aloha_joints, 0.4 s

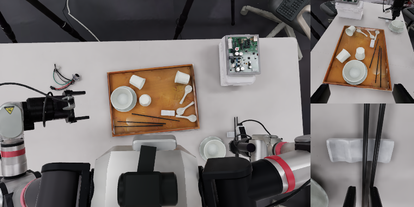R joints -27 -83 99 -96 -18 14 -8, 0 -454 28, -12 0 -99, 1 -100 0, 17. L joints 5 46 24 -112 -74 -89 -14, 226 262 300, 10 -81 -57, -98 -17 7, 88. Camera 187 -27 1106, 5 0 -100, -2 -100 0
[0.080, 0.810, 0.414, -1.957, -1.285, -1.551, -0.237, 1.00, -0.474, -1.453, 1.722, -1.668, -0.316, 0.242, -0.139, 0.19]

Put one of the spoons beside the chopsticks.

[0.080, 0.810, 0.414, -1.957, -1.285, -1.551, -0.237, 1.00, -0.497, -1.534, 1.735, -1.776, -0.333, 0.272, -0.148, 0.21]
